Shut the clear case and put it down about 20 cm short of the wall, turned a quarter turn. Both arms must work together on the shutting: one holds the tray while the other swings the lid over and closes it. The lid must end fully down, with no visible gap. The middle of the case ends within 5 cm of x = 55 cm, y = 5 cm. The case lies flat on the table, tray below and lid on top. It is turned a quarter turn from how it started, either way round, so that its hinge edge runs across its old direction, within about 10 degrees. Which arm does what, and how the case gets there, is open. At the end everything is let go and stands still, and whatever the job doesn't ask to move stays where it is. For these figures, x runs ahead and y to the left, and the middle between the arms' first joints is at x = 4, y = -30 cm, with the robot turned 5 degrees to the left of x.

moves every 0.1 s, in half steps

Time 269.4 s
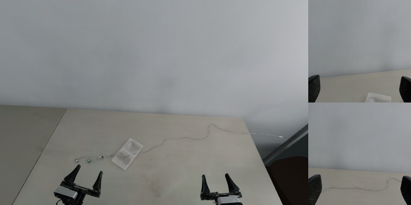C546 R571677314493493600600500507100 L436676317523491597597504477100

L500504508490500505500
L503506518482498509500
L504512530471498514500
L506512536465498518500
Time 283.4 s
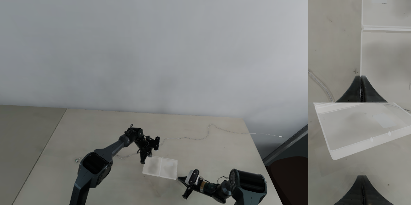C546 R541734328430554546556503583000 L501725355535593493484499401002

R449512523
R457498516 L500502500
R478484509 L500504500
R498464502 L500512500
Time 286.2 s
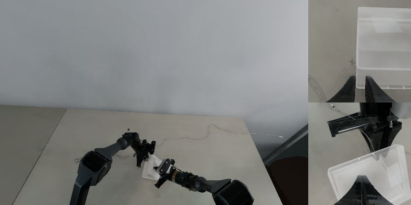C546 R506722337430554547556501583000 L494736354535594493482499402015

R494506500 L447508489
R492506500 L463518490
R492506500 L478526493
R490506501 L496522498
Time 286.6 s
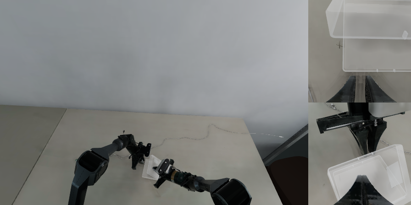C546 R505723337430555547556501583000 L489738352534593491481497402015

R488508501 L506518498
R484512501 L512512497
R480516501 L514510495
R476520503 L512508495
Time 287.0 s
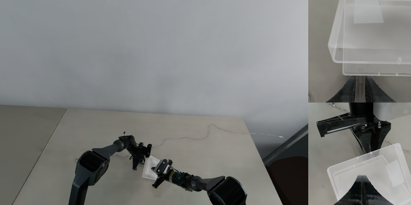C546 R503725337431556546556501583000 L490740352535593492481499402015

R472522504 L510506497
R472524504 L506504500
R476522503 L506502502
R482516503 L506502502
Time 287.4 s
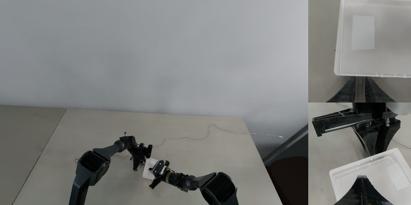C546 R499730338431556546556501583000 L491740351535593491481498402015

R486512501 L504502504
R488510501 L504502504
R488510501 L504502504
R490506501 L504500504
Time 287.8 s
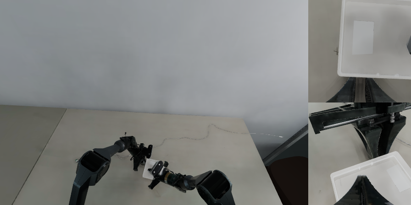C546 R498733338431556546557501582000 L491741351535593492482498402015

R492506500 L504498502
R494508498 L504498502
R496510496
R498512496
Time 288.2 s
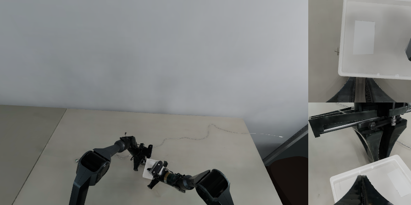C546 R497733339430554547557501582000 L491741351535593492482498402015

R500512494
R502512494
R502512494
R502512494
R502512494
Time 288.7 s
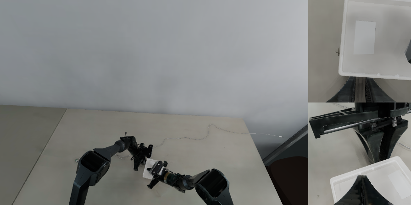C546 R497733339430553548556501583000 L492741351535593492482498402015

R502512494
R502510494
R502510494
R504510494
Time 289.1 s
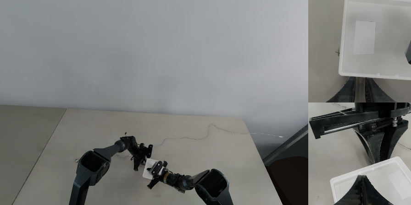C546 R497733339430553548557501582000 L492741351535593492482498402015

R504510494
R504510496
R504508496
R504508496
R502506496
R502506496
R502506496
R502506496
R502504496
R502504496
R502504496
R502504498
R502504498
R502504498
R502504498
R502504498
R502504498
R502504498
R498496500
R492490504
R490482505
R488472507
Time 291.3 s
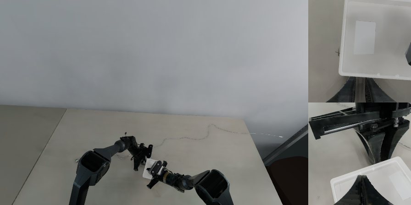C546 R497733339431555547557500582000 L492740351535593492482498402015

R494456504 L494476498498494500500
R498438502 L488454495498490498500
R513416511509504510500 L487446491496480498500
R525396525515512515500 L485452483492472498500
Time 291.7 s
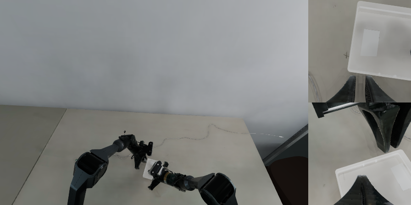C546 R499732336435562544556500583000 L493735352537593496487501401015

R518392533519512521500 L481474479488474501500
R524382539521516525500 L481486477488474501500
R532376538524518527500 L483490477488472499500
R542368538526520527500 L485490479490470499500
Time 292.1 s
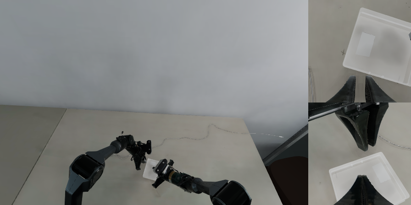C546 R506722337437559551561497579000 L492730349539592497505495400015

R528388534523516525500 L487494485492478500500
R532390532523516525500 L489494489494478500500
R540386528523518525500 L491496486494474500500
R550374527526522527500 L491494484492470498500
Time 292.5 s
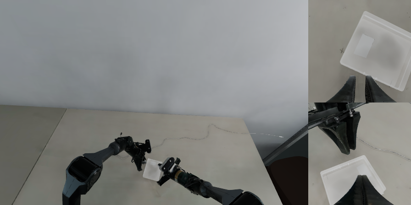C546 R513714339440554559567495574000 L492728348540591500518492402015

R534390526523518525500 L491498488494478500500
R537392520525518525500 L491498488494478500509
R547388515525520525500 L491498486494476500509
R559380513529522524500 L491498484494470498505
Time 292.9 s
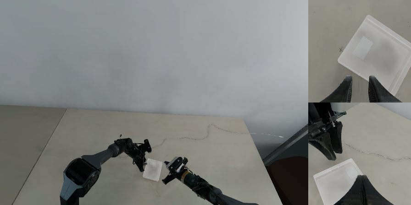C546 R521706339444549567574494567000 L493727346541591502531488406023

R543394514527516521500 L491500488496478500500
R545398510527516523500 L491500490496476500513
R552396503529518522500 L491500488494474500513
R564388496531522524500 L491500486494470498507
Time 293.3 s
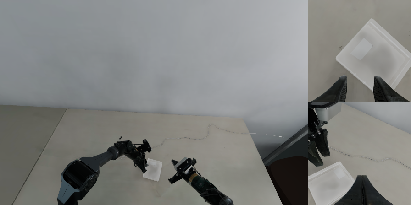C546 R529699338448544573579492561000 L494726345542591506542486410035

R544400502527516523500 L489500489494478500500
R548404495527518523500 L491500488496478500515
R555404489529520522500 L491500488494474500515
R563402482533522522500 L491502486494470500508
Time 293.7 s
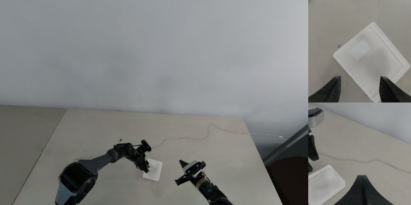C546 R539692334455537581586492551000 L495725343542590509556482419050

R569402476535524522500 L493502486494466498517
R571406472535526522500 L493502484494464500517
R557414477533520520500 L491504488494470500509
R551422477533518518500 L491504488494468500516
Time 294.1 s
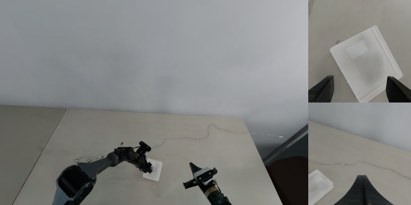C546 R550687330465528589592493539000 L496724341542590514570477432070

R545424477533516516500 L489504489494468500516
R537428480531514516500 L489504489496472502509
R521432489527508513500 L491504488496468502514
R510436497525504513500 L493506486494462500513
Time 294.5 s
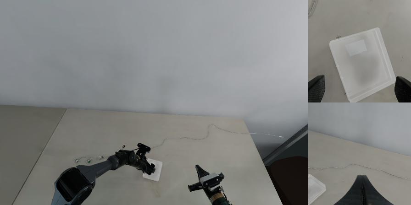C546 R555685326470523593595493532000 L497724339540590518581474447091

R502436500525502511500 L495506484492456500512
R500438502525500511500 L495506484492456498506
R500436502525500511500 L495508486494460500500
R498436502525500511500 L495508490496464500500
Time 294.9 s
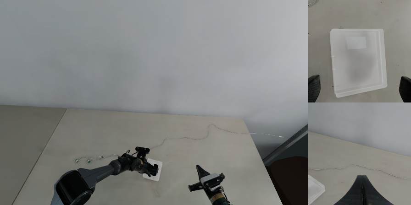C546 R555684326471521593595493531000 L499724336537590522591470470099

R498442502521500509500 L492508494498476502500
R496454502516500507500 L492508496500482502500
R498468502512500505500 L494510496500486502500
R498484502506500502500 L498512496500484502500
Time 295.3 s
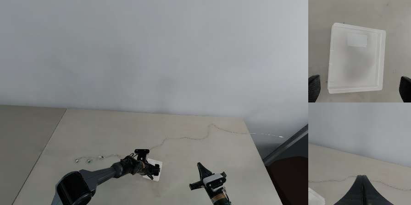C546 R555678326470513595595495530000 L500725335535590525593469481099

R498494500 L494512498500490504500
L488512501
L486510503
L486510505502502504500
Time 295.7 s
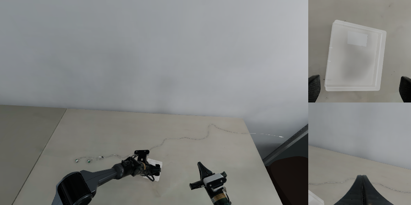C546 R555677327471511595595494530000 L501725334534590526594468487099

L486510505502504504500
L486510505502504504500
L488510503
L490508503
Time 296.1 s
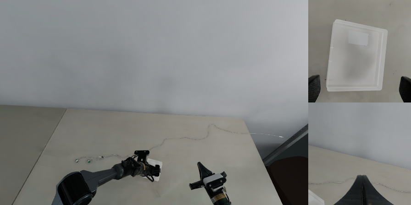C546 R555677326470511595595494530000 L501726334534590526594469485099

L492504502
L494502502
hold
hold
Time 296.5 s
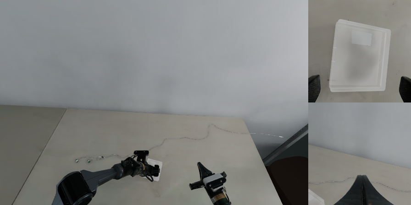C546 R555677326471512595595494530000 L500726334533591526594470485099

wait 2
L506506498500510500500
L512512495500518500500
L510518495500516500500
L508520498500508498500
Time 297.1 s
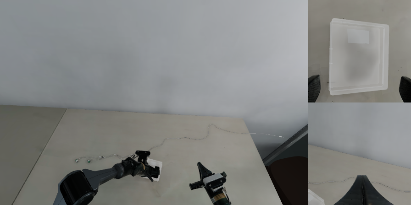C546 R555677326471512595595494530000 L500728334534591524593471476099

L506528500
L504536498
L504538498
L504536498
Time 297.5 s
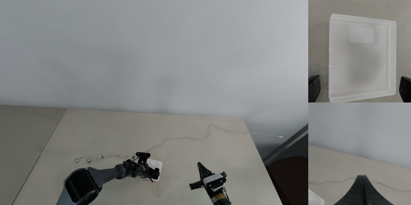C546 R555677326471512595595494530000 L500734334535591524592471475099

L512524495
L520514493
L524508491500498502500
L528506490500498506500
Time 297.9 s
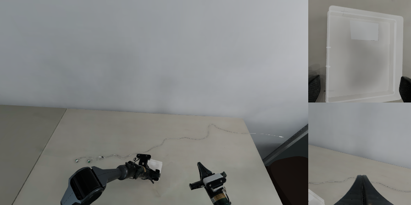C546 R555677326471512595595494530000 L501737333534591524593472476099

L524506495505498516500
L518510497505500526500
L508512496505498526500
L502512496506498530500
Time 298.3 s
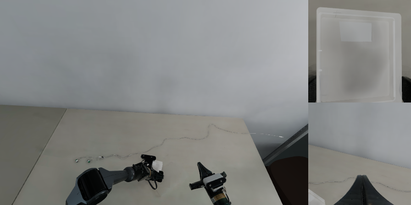C546 R555677326471512595595494530000 L504739333523593527595484475099

L500514496508498532500
L500510498506498528500
L498506498505498522500
L498502498503496516500
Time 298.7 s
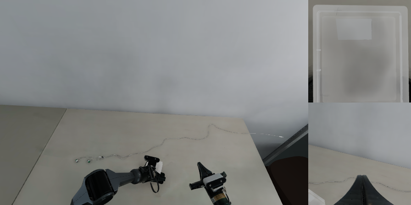C546 R555677326471512595595494530000 L503741333511595530596497474099

L500500498503496510500
L502498498500496506500
L502498498500498504494
L502496498500498502494
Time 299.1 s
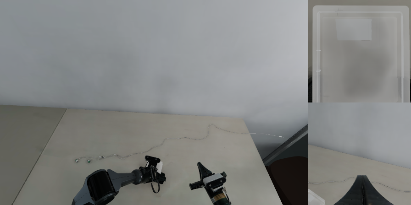C546 R555677326471512595595494530000 L503741333508595531597500474096

L502496496500498502489
L502498498500498502489
L502498498500500502494
L502498500500500500494
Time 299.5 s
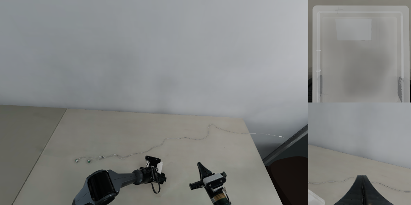C546 R555677326471512595595494530000 L504741333507595531597501475094

L502498500500500500494
L502498500500500500504
hold
hold
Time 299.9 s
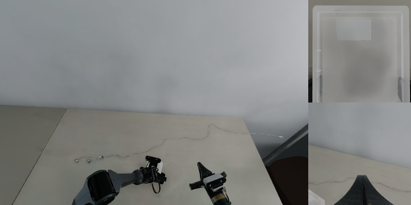C546 R555677326471512595595494530000 L504741333507595531597501475094

hold
L494482504
L488462509
L465446526
L448436543500502498500
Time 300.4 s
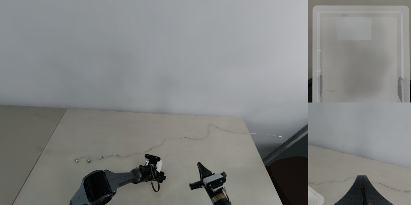C546 R555677326471512595595494530000 L502737334506595531596503474094

L433446554500504498500
L425460552498506498500
L423472548498508500500
L423480548498508500500
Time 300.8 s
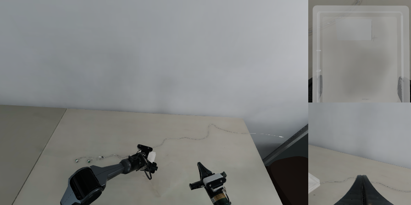C546 R555677326471512595595494530000 L490729344508595531596502471094

L423484548498508500500
L425486550500508498500
L450490533500506498500
L452492535500508496500
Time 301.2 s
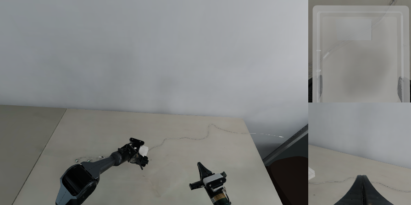C546 R555677326471512595595494530000 L479727351508595529594502467094

L446492541502508496500
L435490552502510496500
L454490541504506496500
L456490543504506496500
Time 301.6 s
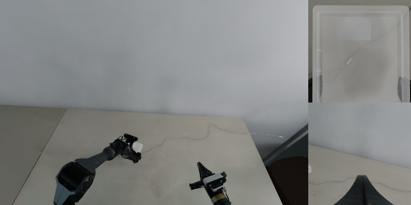C546 R555677326471512595595494530000 L470727357509596527593502462094

L453490551504506496500
L439492561504508496500
L452496545502506496500
L452500539502506498500
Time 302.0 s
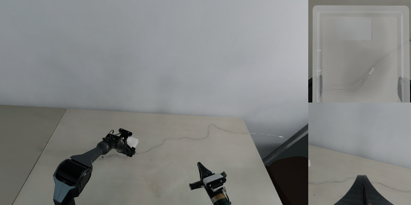C546 R555677326471512595595494530000 L462726365512595528591501458094

L446502543500506498500
L437504554500508498500
L452502541
L452504541500506498500
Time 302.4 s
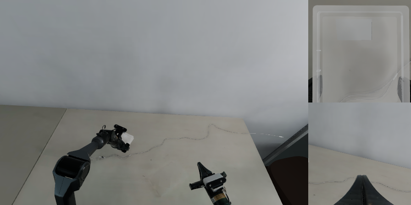C546 R555677326471512595595494530000 L454727371513595527589501455094

L448506545500506498500
L437506554500508498500
L450504539
L452506539502506498500
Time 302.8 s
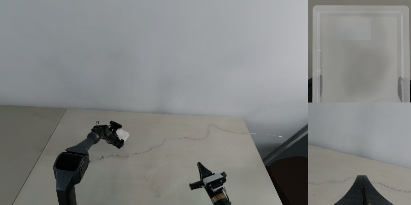C546 R555677326471512595595494530000 L445728379514595526587500451094

L448510545502506496500
L447510549502508496500
L437514554500506496500
L439518554500506498500
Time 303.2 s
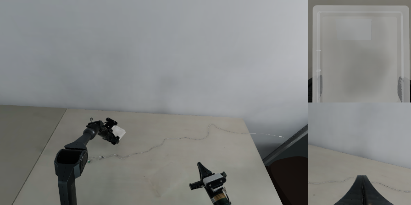C546 R555677326471512595595494530000 L436731387517595526585500447094

L454514541
L462516536
L468516534500502498500
L472516532
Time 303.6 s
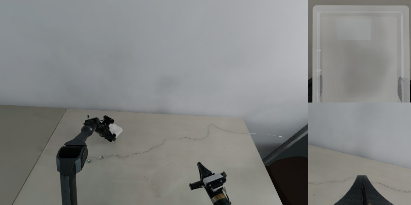C546 R555677326471512595595494530000 L431734393517595525584500445094

L477518525
L483516521
L489514517
L491510515
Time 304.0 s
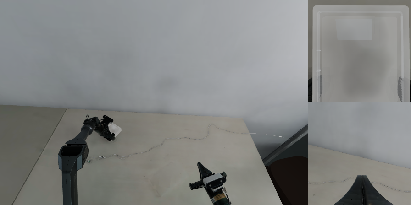C546 R555677326471512595595494530000 L428738396517596524583500444094

L493510510
L494512508
L496508506
L494508506
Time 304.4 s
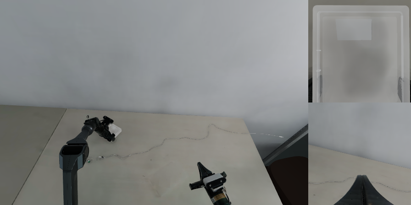C546 R555677326471512595595494530000 L428740396517596523583499444094

L494506508504498496500
L494502508506498496500
L494502508504498498500
L494502506
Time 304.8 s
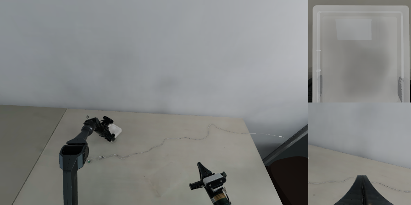C546 R555677326471512595595494530000 L428741397518595524582498443094

L494500506
L494500506
L494500506
L494500504
L494500504
L496500502
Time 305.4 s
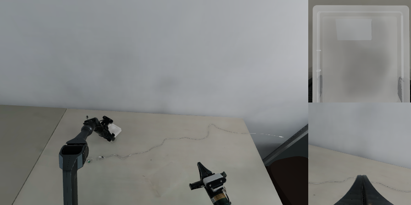C546 R555677326471512595595494530000 L427741397518595525583498444094

hold
hold
hold
hold
L502500500500500500514
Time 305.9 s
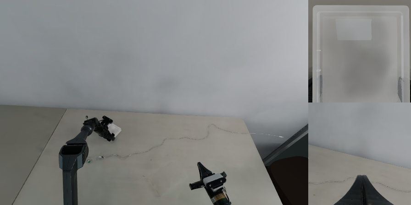C546 R555677326471512595595494530000 L427741398518595525583498445094

L502500500500500500507
L502500500500500500505
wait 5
L500496500
L500492502
L500486502
L500478504
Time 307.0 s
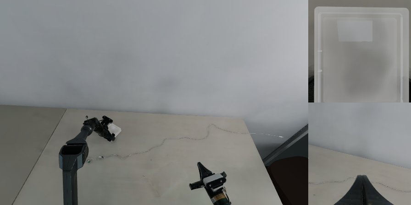C546 R555677326471512595595494530000 L427741398518595525583499445099

L500468504
L500462502
L498452498506500500500
L498444496512500501500
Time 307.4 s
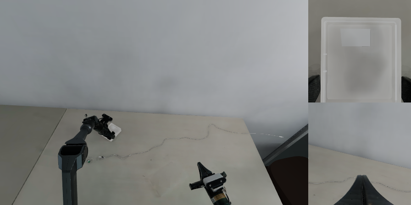C546 R555677326471512595595494530000 L428735398519594527583499445099

L495440488516500501500
L493440484518500501500
L490440467520500499500
L487440453520500499500
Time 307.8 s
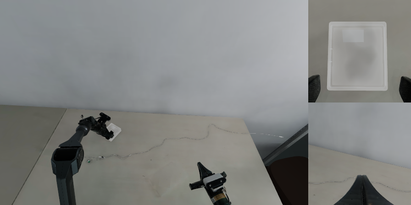C546 R555677326471512595595494530000 L427726394519592535583504445099

L487452453516500499500
L490464463510500501500
L492476470506500502500
L495482474
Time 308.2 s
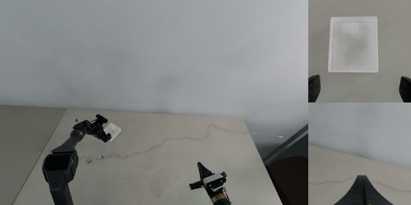C546 R555677326471512595595494530000 L426720388519590540584507445099

L495486480
L495488482
L493490484
L493490484
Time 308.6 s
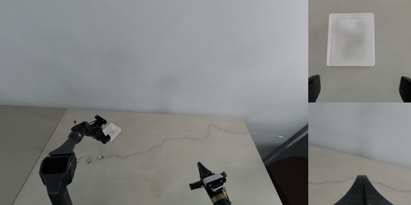C546 R555677326471512595595494530000 L426719385519589541583507445099

L493490482
L495492488
L496494492
L496496498
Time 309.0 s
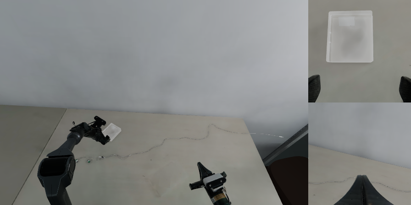C546 R555677326471512595595494530000 L425718383519589541583507445099

L498496498
L498496498
L498498498
hold
hold
